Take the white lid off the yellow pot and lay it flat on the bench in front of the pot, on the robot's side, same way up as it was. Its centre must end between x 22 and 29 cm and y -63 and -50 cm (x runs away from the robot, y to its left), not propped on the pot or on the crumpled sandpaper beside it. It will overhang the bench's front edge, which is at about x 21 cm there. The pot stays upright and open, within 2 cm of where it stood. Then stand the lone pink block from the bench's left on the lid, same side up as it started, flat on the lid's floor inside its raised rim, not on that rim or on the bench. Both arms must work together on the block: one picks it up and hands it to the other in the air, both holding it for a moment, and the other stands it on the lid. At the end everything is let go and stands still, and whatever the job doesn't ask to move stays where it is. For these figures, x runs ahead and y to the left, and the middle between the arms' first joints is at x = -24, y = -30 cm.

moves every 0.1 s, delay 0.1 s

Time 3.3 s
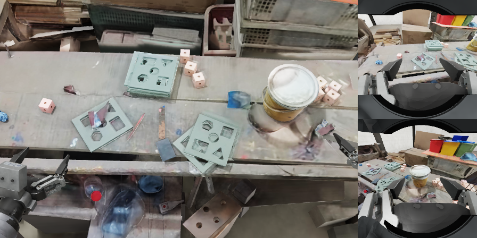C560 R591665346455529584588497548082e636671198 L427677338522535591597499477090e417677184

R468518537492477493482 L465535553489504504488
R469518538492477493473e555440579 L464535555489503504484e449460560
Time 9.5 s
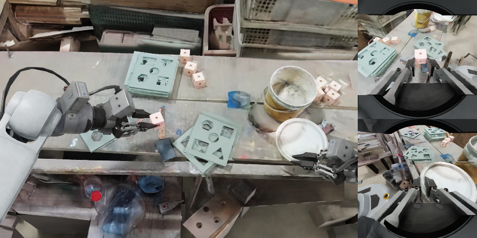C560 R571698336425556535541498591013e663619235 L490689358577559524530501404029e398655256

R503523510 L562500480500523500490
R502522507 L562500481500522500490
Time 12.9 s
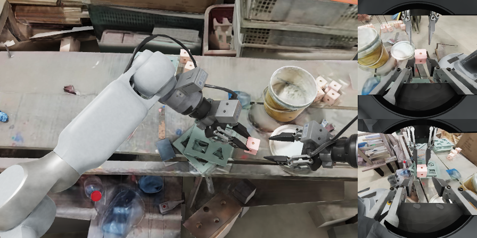C560 R553685338422555529534500594052e659639239 L545689341576558471464501407029e431653292

hold
hold
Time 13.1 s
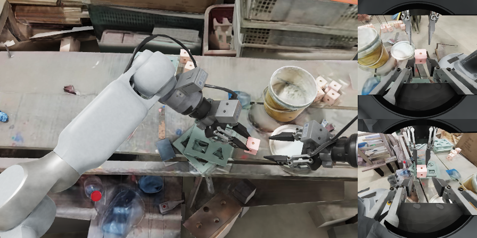C560 R553685338422555529534500594052e659640240 L545689341576558471464501407029e431653292

R494504502
R488508505500499501500
R486509505
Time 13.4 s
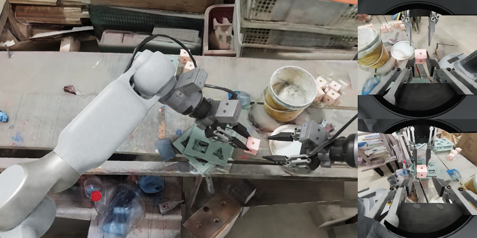C560 R552686339421555529534500594052e659642240 L545689341576558471464501407029e431653292

R490508505
R493505504
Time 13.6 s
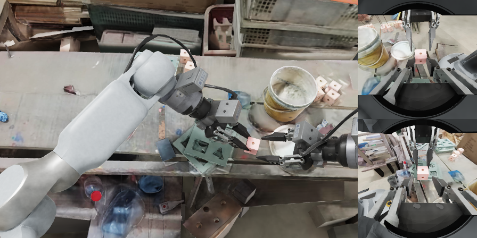C560 R549687339421554528533500594052e657646242 L545689341576558471464501407029e431653292

R495504503
R498503502500499500467
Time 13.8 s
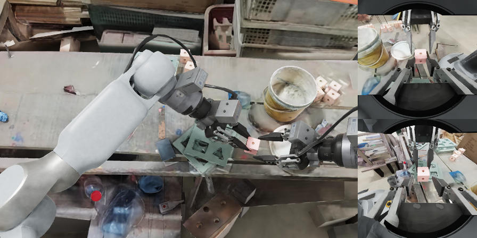C560 R547688340421554528533500594052e656648243 L545689341576558471464501407029e431653292

R500502501500499500467e501497503
R501501502500500500476e502495502
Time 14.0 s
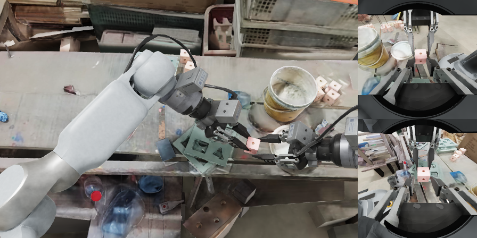C560 R547689340421554527533500594036e656648243 L545689341576558471464501407029e431653292

R500501500500500500491
R500501500500500500491
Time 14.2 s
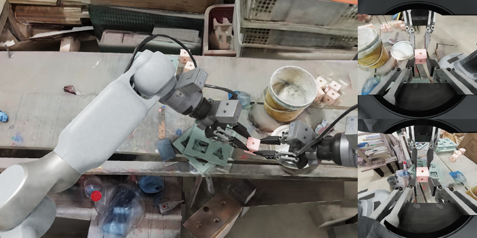C560 R547689340421554527533500595029e656647244 L545689341576558471464501407029e431653292

R500500500500500500491
hold
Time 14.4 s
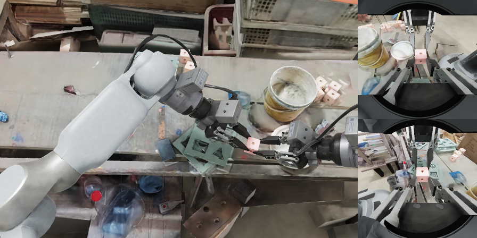C560 R547689340421554527533500594029e656647244 L545689341576558471464501407029e431653292

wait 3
L499500500500500500518
L499500500500500500518
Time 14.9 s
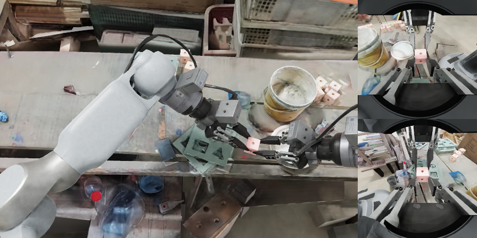C560 R547689340421554527533500594029e656647244 L545689341576558472464501407031e431653292

L499500500500500500514
L500500499
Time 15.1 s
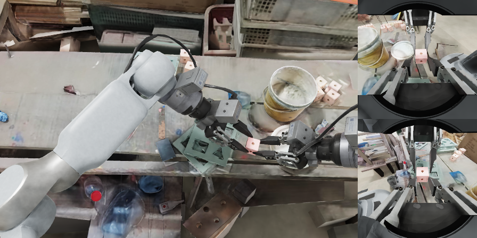C560 R547689340420554527533500595029e656647244 L545689341576558472465501406043e431653292

hold
hold
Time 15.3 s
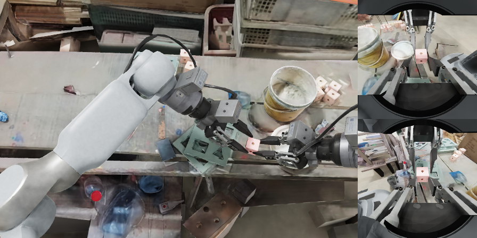C560 R547689340421554527533500595029e657646243 L545689341576558472465501406045e431653292

hold
R510500497 L492494503
R520501495 L484488506
R537509504 L467478511500496500500
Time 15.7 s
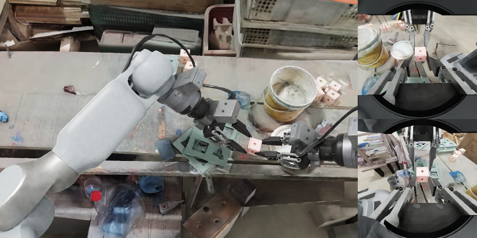C560 R551689339420554527532500595029e658644242 L542687342576558471464500407045e429652292

R547515513 L455474512500492500500e462479486
R557520524 L447477507501487500500e448482472
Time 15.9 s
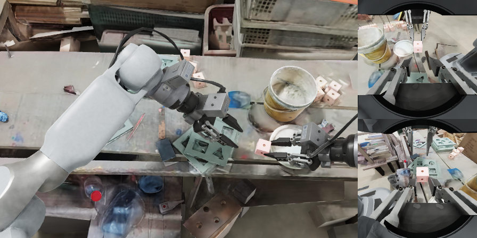C560 R556690340420553526531500595029e659641241 L536683344577558474468500405045e424649290

R559522527 L448484500501483501500
R552522527 L462491493500487500500
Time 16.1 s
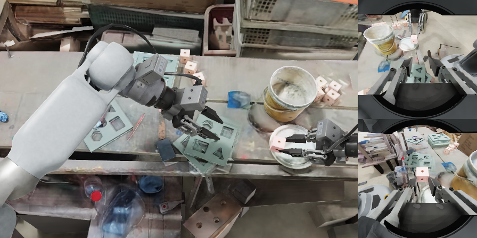C560 R567694345420554526531500595029e659642241 L524679346579559484479501402045e414646283

R545523523 L476492492500492500500
R528524516 L492495494
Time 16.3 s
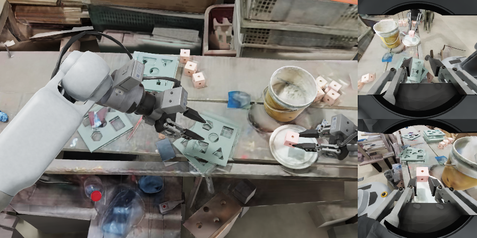C560 R578699351420554527531500595029e657645243 L516677344580559491489500401045e406645276

R516527511 L498498498
R504524505e492518504 L502500499e498493501
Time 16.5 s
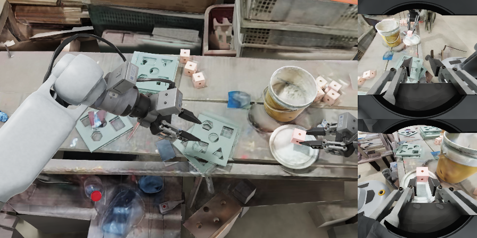C560 R581702353421554527532500595029e656647245 L515676344580559492490500400045e405645274

R502519503e493515503 Le497491501
R500511502
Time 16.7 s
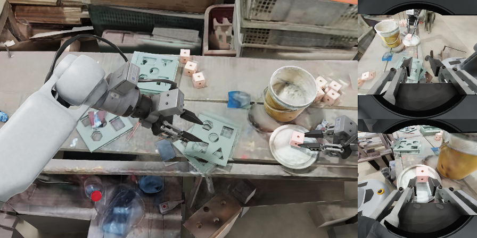C560 R582707354421554527532500595029e655650246 L515676343581559492490500401045e405644274

R501507501
R501504500
